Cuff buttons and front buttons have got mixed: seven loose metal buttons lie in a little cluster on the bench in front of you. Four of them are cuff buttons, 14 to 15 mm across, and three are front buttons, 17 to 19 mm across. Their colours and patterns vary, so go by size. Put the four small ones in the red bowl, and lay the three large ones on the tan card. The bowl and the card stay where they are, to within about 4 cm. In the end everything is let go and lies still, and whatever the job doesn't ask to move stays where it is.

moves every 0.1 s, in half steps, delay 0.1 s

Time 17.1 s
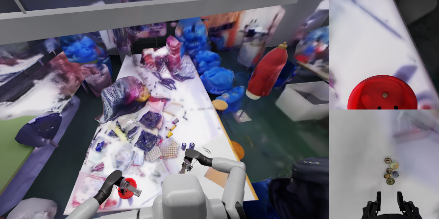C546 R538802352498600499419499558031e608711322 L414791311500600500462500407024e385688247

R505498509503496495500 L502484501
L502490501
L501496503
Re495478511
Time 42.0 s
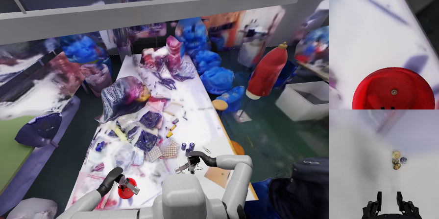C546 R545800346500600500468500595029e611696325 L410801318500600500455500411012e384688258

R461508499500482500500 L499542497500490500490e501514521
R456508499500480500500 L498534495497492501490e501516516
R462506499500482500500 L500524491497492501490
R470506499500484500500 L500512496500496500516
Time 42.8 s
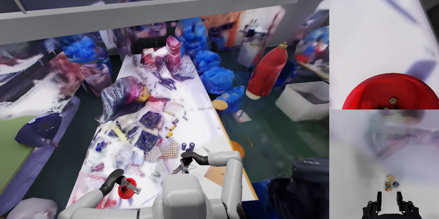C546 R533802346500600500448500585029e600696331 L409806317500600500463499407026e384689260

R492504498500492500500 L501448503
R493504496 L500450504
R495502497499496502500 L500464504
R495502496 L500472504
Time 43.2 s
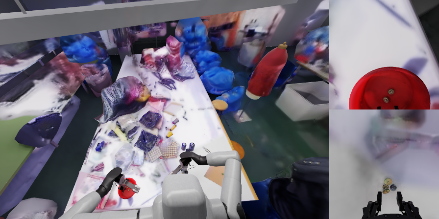C546 R531802346500600500445500583029e599697332 L410797317500600500463500407026e384688255

R497502496500496500500 L499476502
R499502497 L499478502
R499502497 L501482503
R499502497 L501486503
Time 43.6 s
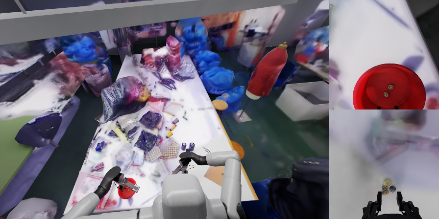C546 R531802346500600501443499582029e599697332 L409792317500600500463500407026e384688252

R499502497498496499500 L502486501
L500486500
R497502501 L502486501
L502492501
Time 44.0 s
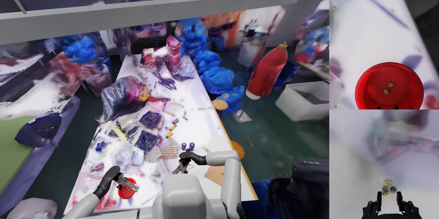C546 R531802346500600500442500582029e598697332 L409789317500600500463500407026e384688251

L502496501
hold
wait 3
R495510493
R491520487
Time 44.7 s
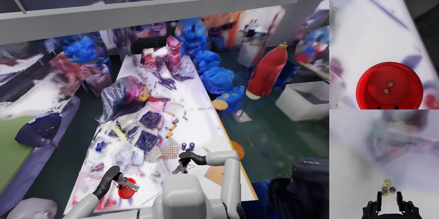C546 R530803346500600500442500581029e597698332 L410789317500600500462500407026e384688250

R491528487
R492530489
R496524494
R499520497
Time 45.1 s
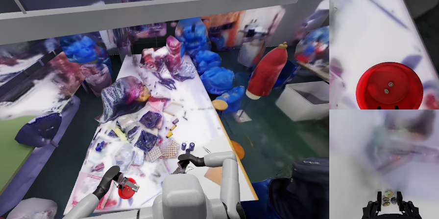C546 R528808344500600500442500581029e595701333 L410789317500600500462500407026e384688250

R502514501
R500510500
R500506500
R500506500
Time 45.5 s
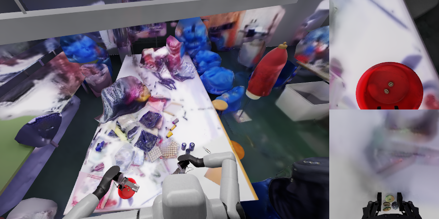C546 R528810344500600500442500581029e595702332 L410789317500600500462500407026e384688250

R500504500500500500471
R501504498500500500471
R501502498500500500483
R500502500500500500485
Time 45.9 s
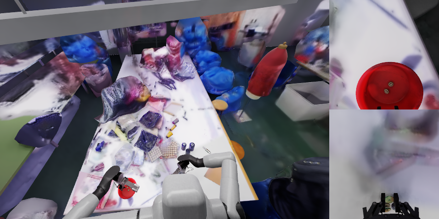C546 R528811344500600500442500581015e595702332 L410789317500600500462500407026e384688250

R500502500500500500485
R500502500500500500485
R501488498
R501474498
R501460503
R497452505
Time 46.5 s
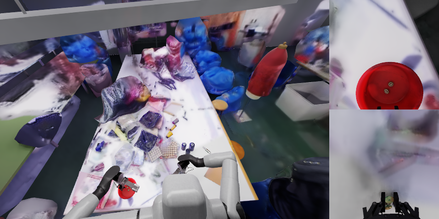C546 R529807343501600499442501581015e595701333 L410789317500600500462500407026e384688250

R497468505
R498486504
R502496501
hold
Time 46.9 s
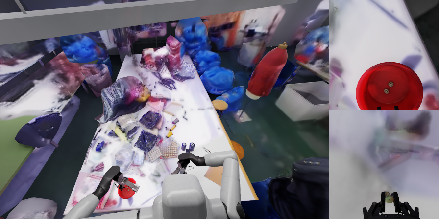C546 R529803344500600500442500581015e598698332 L410789317500600500462500407026e384688252

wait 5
R523492502500510500490 L523500507500502500500
R547484503500522500490 L548500515500504500500
R561484507502526501490 L569502518498508499500
R564486507502524501490 L572504517498508499500
R564488505500522500490 L570502516500506500500
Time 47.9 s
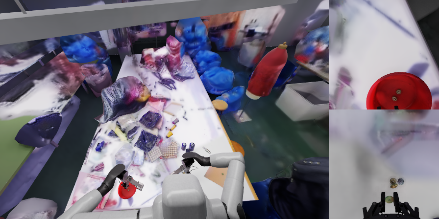C546 R540800344500600500456500590015e607696327 L421789321500600500460500409026e384688259

R566490506500522500490 L570502516500506500500
R568494506500522500490 L574502518500506500500
R566494506500522500490 L571502519500506500500
R566496506500524500490 L571502519500508500500
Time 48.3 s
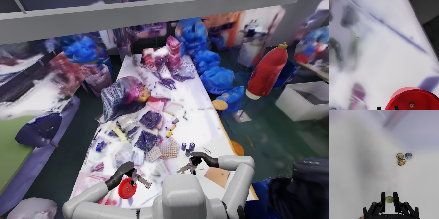C546 R553799345500600500470501596015e617694320 L435789324500600500457500410026e386688272

R568498506502524501490 L573502520500506500500
R566500506502522501490e543502452 L571502519500506500500
R567500504500522500490 L570504521500506500500
R568502502498522499490 L570504521500506500500
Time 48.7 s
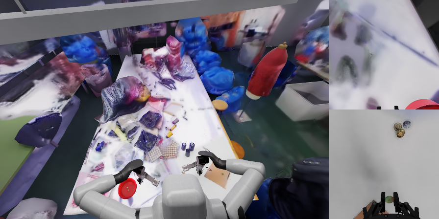C546 R567798347500600500487500599015e626693311 L449789328500600499454499411026e391689286

R567502504500522500490 L570502521500506500500
R567502504500524500490 L570502521501506498500
R569502505500524500490 L571504519500506500500
R568502506500522500490 L569504518
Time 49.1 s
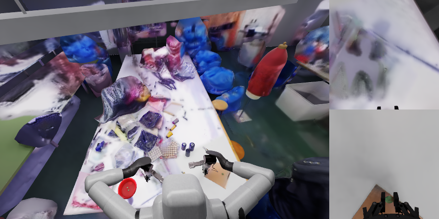C546 R580798347500600500503500600015e631692303 L463789333500600500451500413026e399691299

R569502505500522500490 L571506519500506500500
R569502505500524500490 L571508519500506500500
R569502505500524500490 L569508518500506500500
R568502506500522500490 L571510519e560502551
